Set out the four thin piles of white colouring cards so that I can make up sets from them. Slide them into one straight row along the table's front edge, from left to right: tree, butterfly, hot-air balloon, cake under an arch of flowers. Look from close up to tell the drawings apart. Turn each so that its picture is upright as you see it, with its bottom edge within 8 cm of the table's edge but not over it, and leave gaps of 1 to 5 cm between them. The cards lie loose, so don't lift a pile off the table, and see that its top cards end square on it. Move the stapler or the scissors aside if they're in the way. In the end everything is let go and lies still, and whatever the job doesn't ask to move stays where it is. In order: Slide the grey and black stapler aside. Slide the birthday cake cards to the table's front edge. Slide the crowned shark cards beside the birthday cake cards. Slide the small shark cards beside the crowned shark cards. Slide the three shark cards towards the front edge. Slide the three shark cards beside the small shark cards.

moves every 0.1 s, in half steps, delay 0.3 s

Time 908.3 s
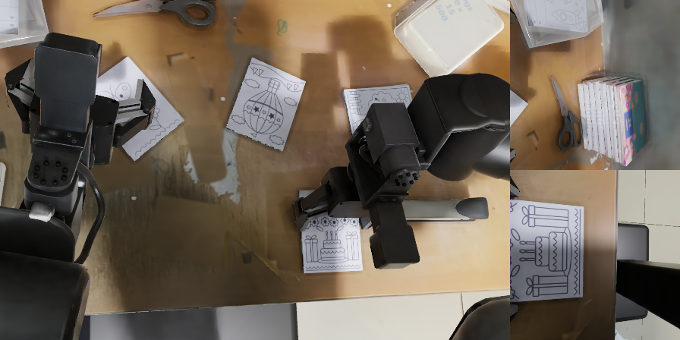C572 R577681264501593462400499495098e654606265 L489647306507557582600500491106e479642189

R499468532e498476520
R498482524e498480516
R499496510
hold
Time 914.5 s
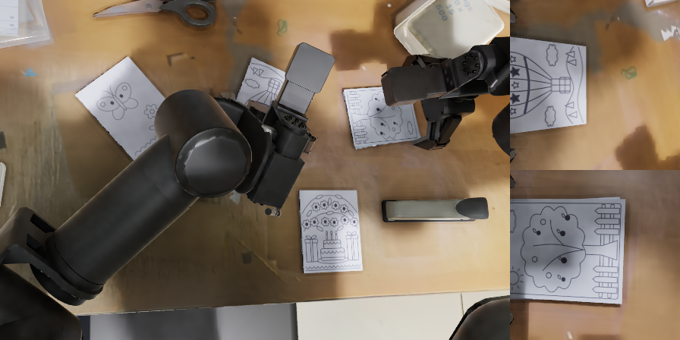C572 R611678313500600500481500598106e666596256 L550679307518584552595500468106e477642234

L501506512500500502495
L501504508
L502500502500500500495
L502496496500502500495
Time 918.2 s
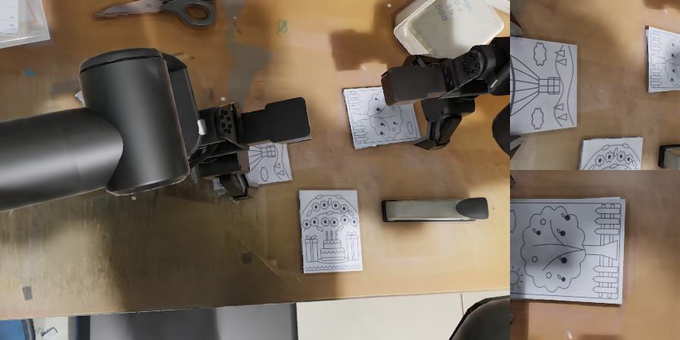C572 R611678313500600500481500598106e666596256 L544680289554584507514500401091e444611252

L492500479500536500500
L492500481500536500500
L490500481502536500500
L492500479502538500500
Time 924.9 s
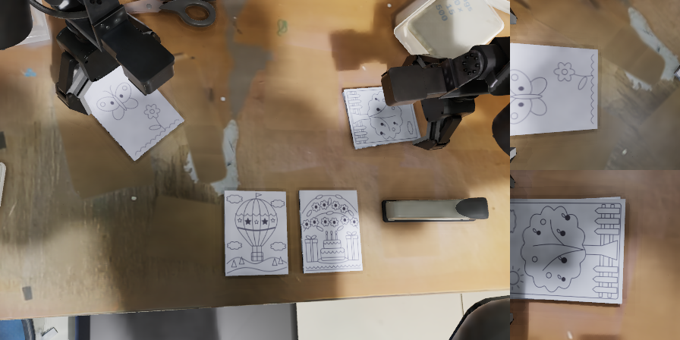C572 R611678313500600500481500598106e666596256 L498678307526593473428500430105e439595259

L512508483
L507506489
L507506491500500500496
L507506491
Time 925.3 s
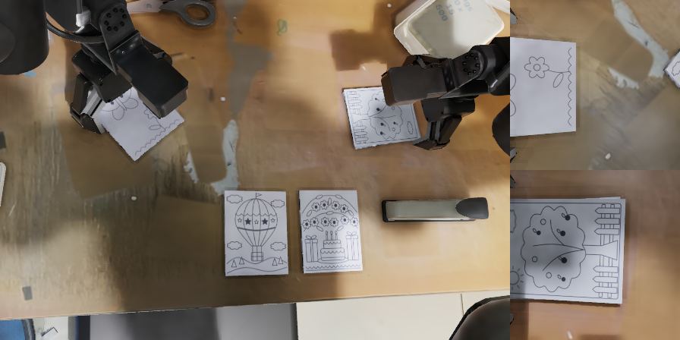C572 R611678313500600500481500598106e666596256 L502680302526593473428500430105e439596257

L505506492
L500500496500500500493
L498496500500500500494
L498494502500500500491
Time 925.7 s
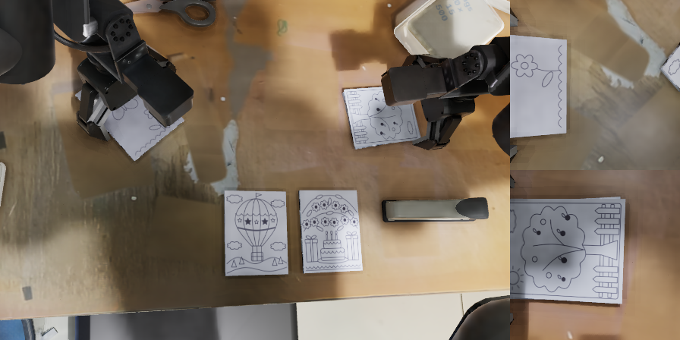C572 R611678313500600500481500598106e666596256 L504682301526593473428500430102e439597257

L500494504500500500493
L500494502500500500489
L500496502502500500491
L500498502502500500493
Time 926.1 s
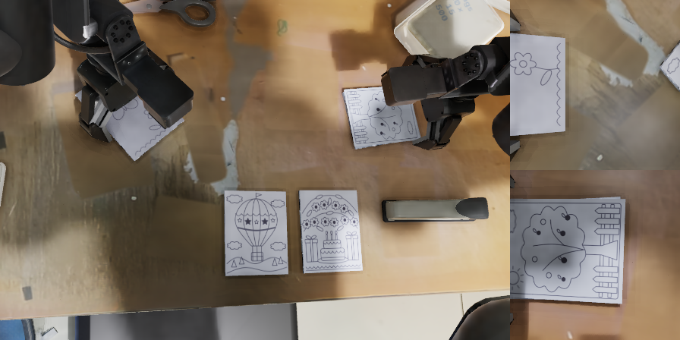C572 R611678313500600500481500598106e666596256 L503681300526593472428499430096e438597257

L500500500500500500495
L500500500500500500495
L500500500500500500495
L501500494500502500505
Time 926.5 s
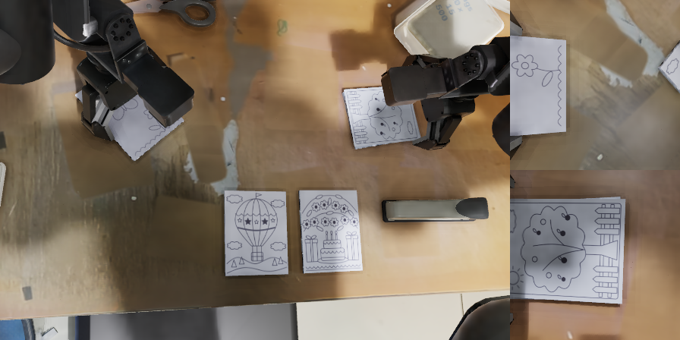C572 R611678313500600500481500598106e666596256 L503681301526593473428500431092e438597257

L503498488500506500500
L508498477500512500500
L511500467500516500500
L515500453500520500500
L518500442498526500500
L521500432498530500500
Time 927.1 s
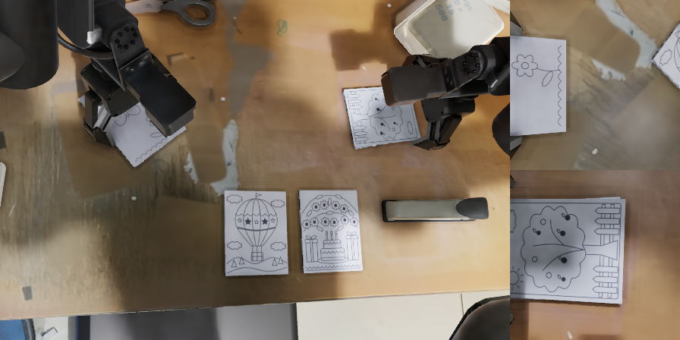C572 R611678313500600500481500598106e666596256 L505681298524593472424500435092e438597256

L523498430500532500500
L515500453498520500500
L515500455498520498500
L518498440500528500500
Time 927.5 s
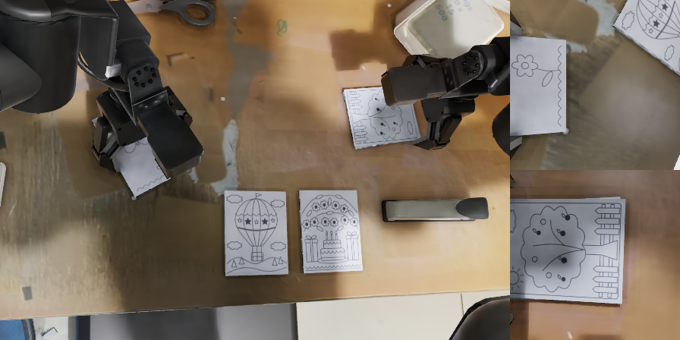C572 R611678313500600500481500598106e666596256 L508681286518593468413500450092e438597256

L517500451498520500500
L519500454498520498500
L520498442500528500500
L517498453498522500500
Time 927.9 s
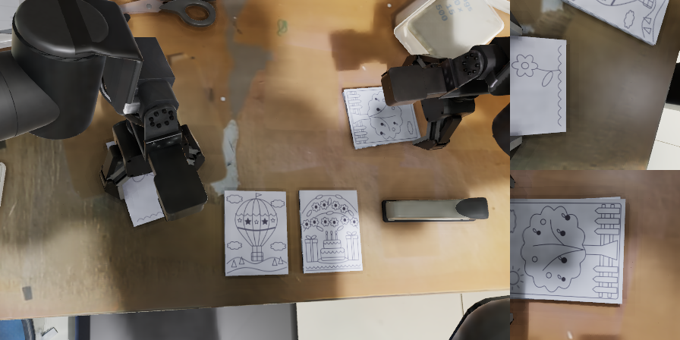C572 R611678313500600500481500598106e666596256 L511681276513593465406500465092e438598256

L514498459498518498500
L515500451500524500500
L519500448500524500500
L517498455500520500500
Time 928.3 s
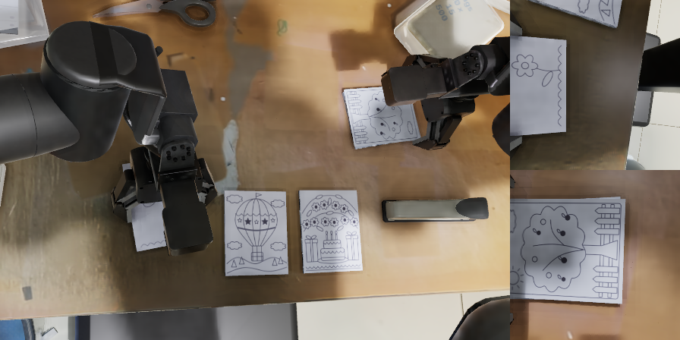C572 R611678313500600500481500598106e666596256 L515681267508593463402500479092e439599256

L509498471500512500500
L508500481498508500500
L503500492498504500514
L502498496500502500506
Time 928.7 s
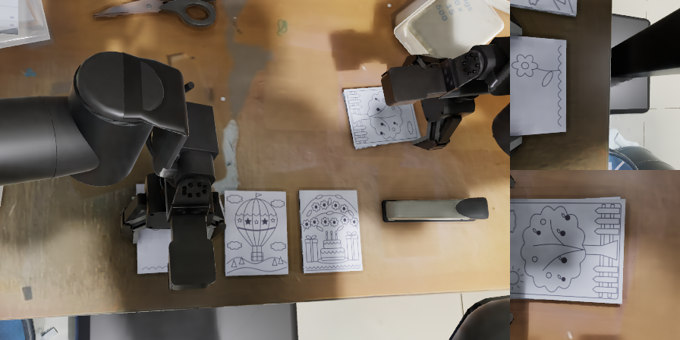C572 R611678313500600500481500598106e666596256 L517681258502593463400500494092e441601257

L499490510500500500512
L500484522500500500507
L499486532502500500505
L501490528
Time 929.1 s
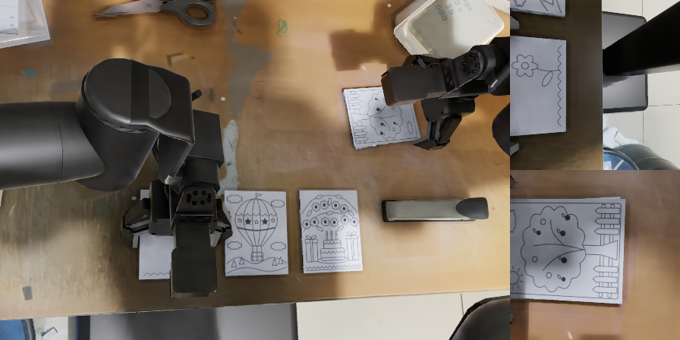C572 R611678313500600500481500598106e666596256 L518680256501592462400500496100e441601258

L502492522
L500492518
L500492516
L500494516
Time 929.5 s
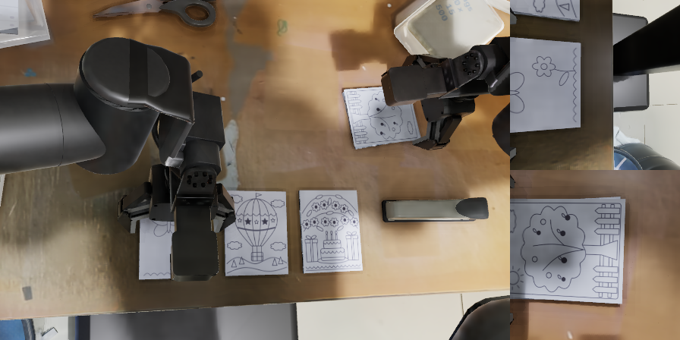C572 R611678313500600500481500598106e666596256 L518678261501593462400500496105e442600259

L500494516
L501494514
L501494510
L501496506
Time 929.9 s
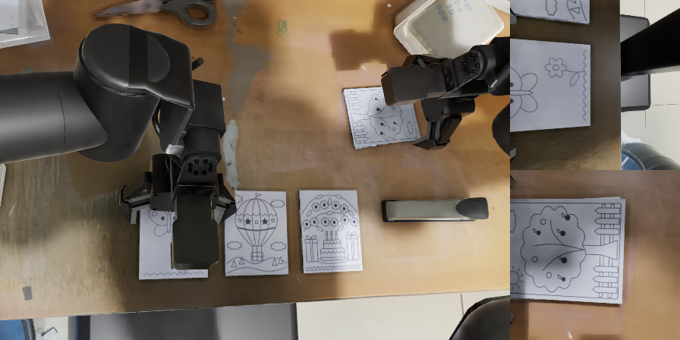C572 R611678313500600500481500598106e666596256 L518677264501593462400500496105e443599260

L502496504
L502496502
hold
hold
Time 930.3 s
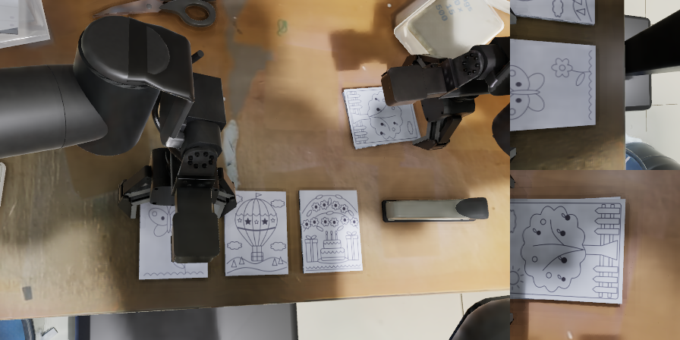C572 R611678313500600500481500598106e666596256 L518677265501593462400499496105e443599261

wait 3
R496510498
R494518495
R492520495
R494518495
R494512497
R496510498
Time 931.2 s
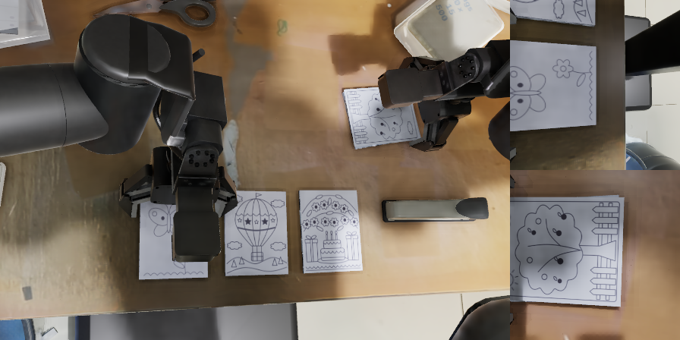C572 R611680312500600500481500598106e666597257 L518677265501593463400500496105e443599261

R498512500
R500510500
R498502498500500500492
R498496500500500500492
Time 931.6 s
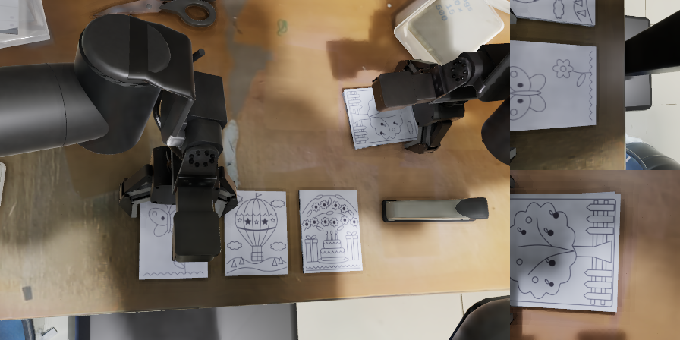C572 R610683312500600500481500598106e665598257 L518677265501593463400500496105e443599261

R498494500500500500489
R498494500500500500493
R498496500500500500490
R500498500500500500493
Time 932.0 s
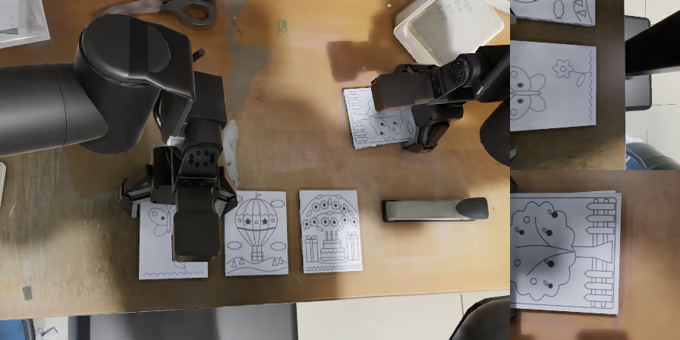C572 R610683312500600500482500598098e665599257 L518677265501593463400500496105e443599261

R500498498500500500494
R500498498500500500494
R500498500500500500504
hold
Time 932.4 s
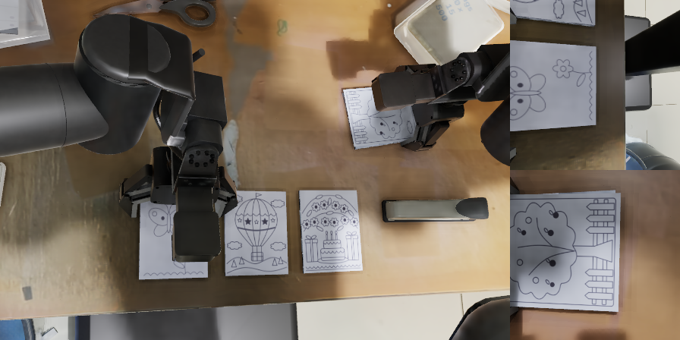C572 R610682312500600500482500598094e665598257 L518677265501593463400500496105e443599261

hold
R496500500500498500500
R490498499500494500500
R478498498500488500500
R468500497500482500500
R456500494500476500500
R448500495500472500500
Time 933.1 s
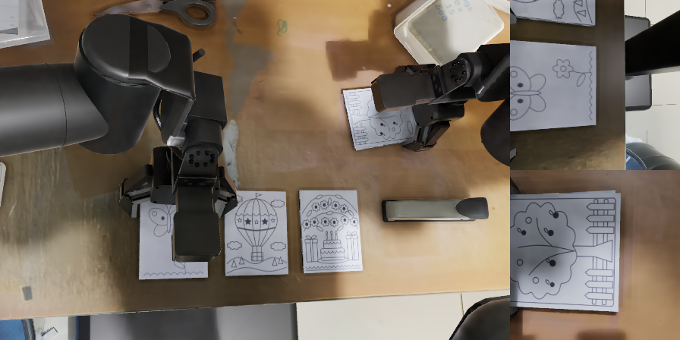C572 R609682312500600500479500598094e665598257 L518677265501593463400500496105e443599261

R438500494500466502500
R436502495500464500500
R436502497500464500500
R432500499500464500500
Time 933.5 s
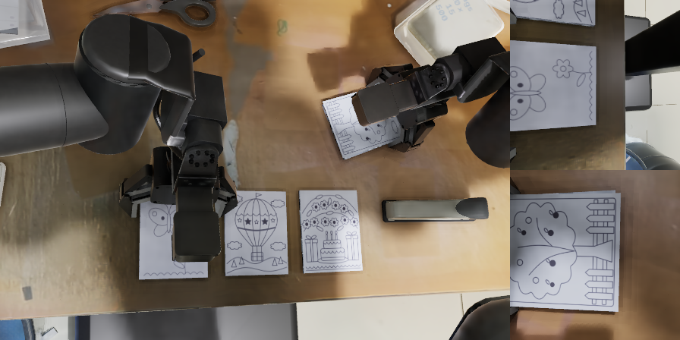C572 R600682311500600500462500592094e662600261 L518677265501593463400500496105e443599261

R434500501500464500500
R432500501500464500500
R433500503500464500500
R431500503500464500500
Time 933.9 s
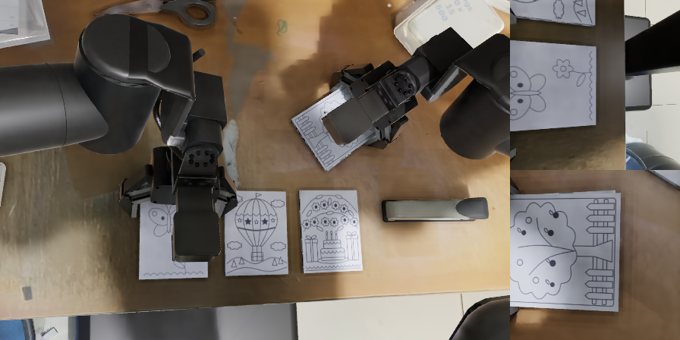C572 R586682310500600500439500579094e656601267 L518677265501593463400500496105e443599261

R434500501500464500500
R434500499500464500500
R440500498502466500500
R444500498502470500500
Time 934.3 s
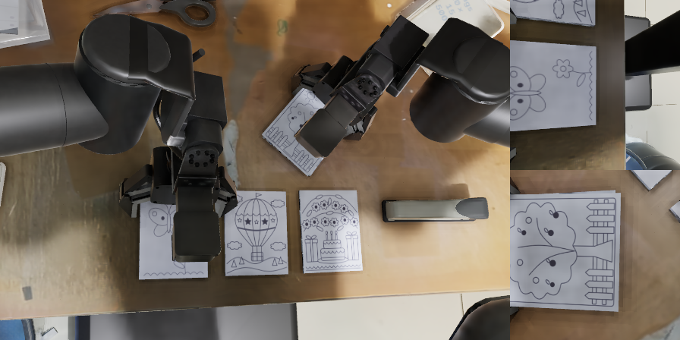C572 R572682310500600500420500560094e647602274 L518677265501593463400500496105e443599261

R454500497500476500500
R462500498500480500500
R474500497500486498500
R484500496500492498500
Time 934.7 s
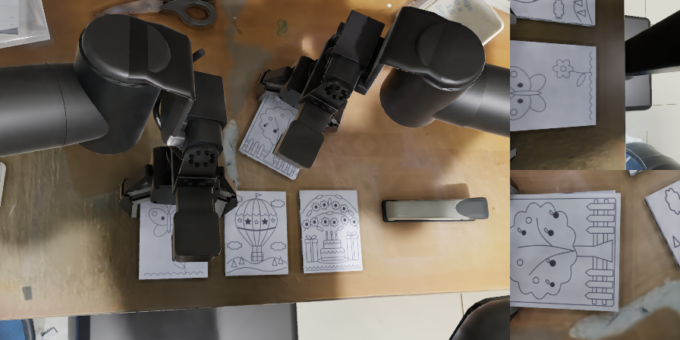C572 R560682309499600500408499540094e638602279 L518677265501593463400500496105e443599261

R492500499500496500514
R498500500500498500505
R498492500500498500510
R498486500500498500505
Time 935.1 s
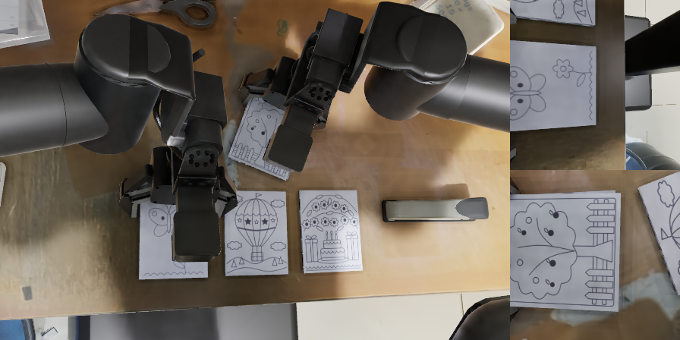C572 R556682309500600500405500532095e634602282 L518677265501593463400500496105e443599261

R498482500
R498480500
R526480497
R553482495
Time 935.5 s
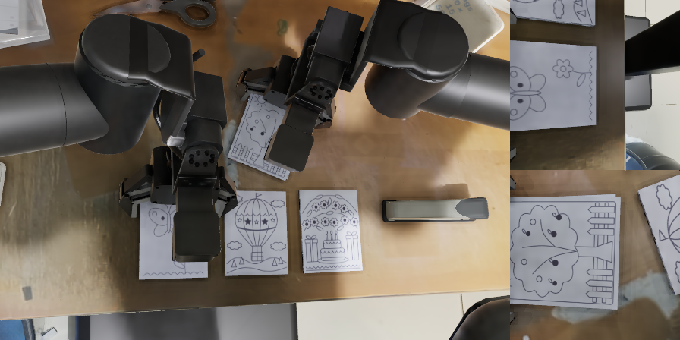C572 R556680309500600500405500531105e634601282 L518677265501593463400500496105e443599261

R569486493
R567484491
R567484491
R539490496
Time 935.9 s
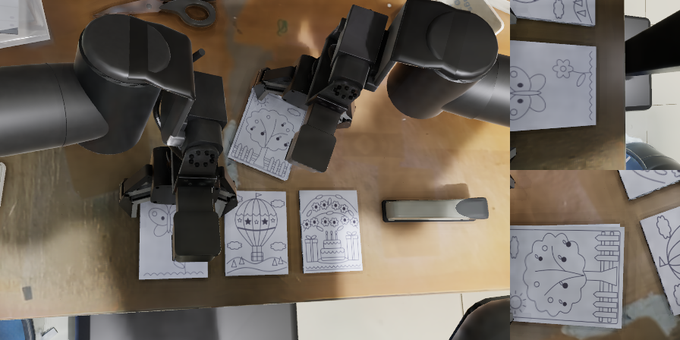C572 R563677308501600500405501531105e641599280 L518677265501593463400500496105e443599261

R541490496
R557486492
R569484493
R541490496
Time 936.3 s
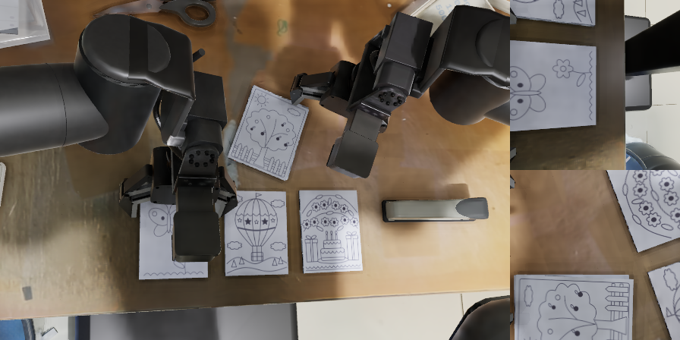C572 R575675306501600500405501531105e651595274 L518677265501593463400500496105e443599261

R532492497
R537490494
R541490496
R530492497
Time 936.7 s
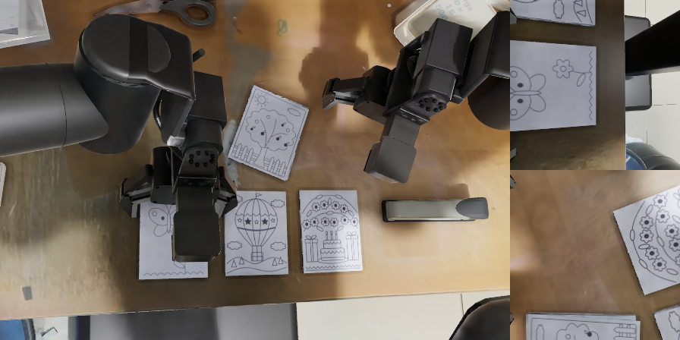C572 R586672305501600500405501531105e659592269 L518677265501593463400500496105e443599261

R524492498
R512494499
R510496499
R510496497
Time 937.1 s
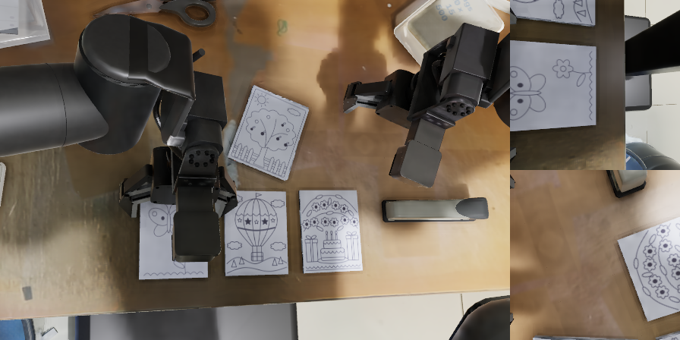C572 R593671304501600500405501531105e663589265 L518677265501593463400500496105e443599261

R512496499
R508496499
R508496499
R508496499
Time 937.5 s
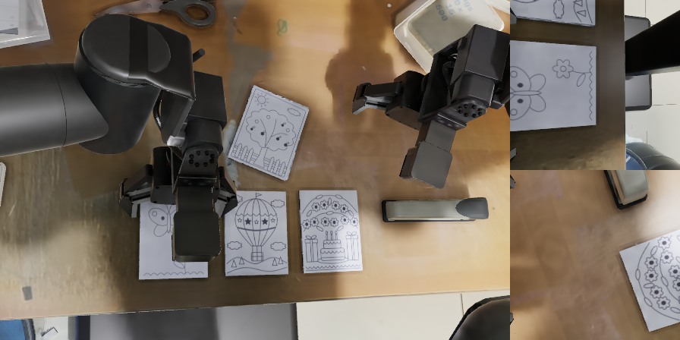C572 R596670304501600500405501531105e665588263 L518677265501593463400500496105e443599261

R508498499
R504498498
hold
hold
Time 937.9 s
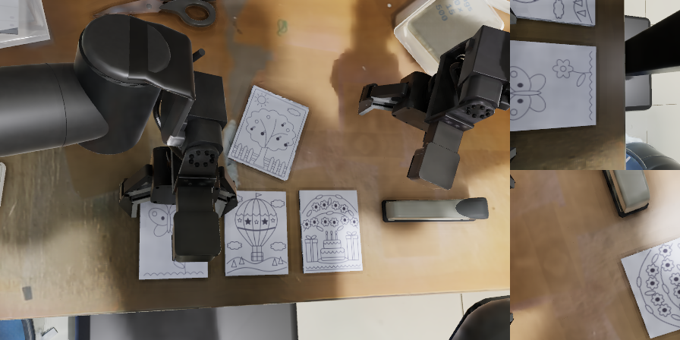C572 R598670304501600500405501531105e666587262 L518677265501593463400500496105e443599261

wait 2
L507504515504504498500e509504507
L529512549512512497500e534514526
L559518590524522496500e568524547
L589516616533528495500e595532556
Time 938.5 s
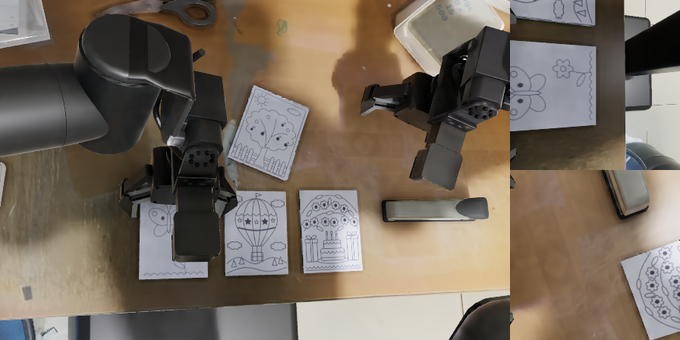C572 R598669304500600500405500531105e667587261 L518677266501593463400500497105e445599262

L610510622533530493500e615534556
L621502611531528493500e624532547
L613494590526524497500e617524534
L594492562518518498500e596518520
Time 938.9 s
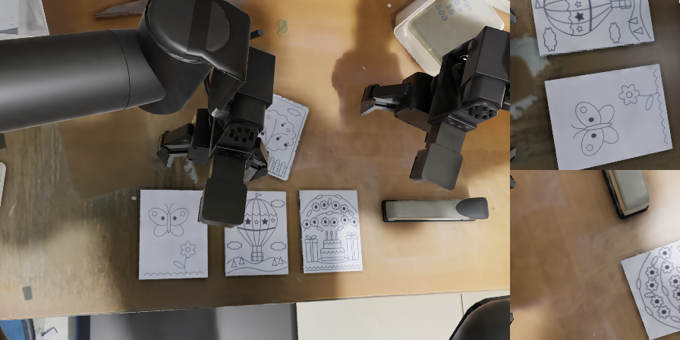C572 R598669304500600500405500531105e667587261 L532680285499598482401501515105e458603270

L559494534510510497500e559510510
L521500510e522504502
L502504502
L498504500
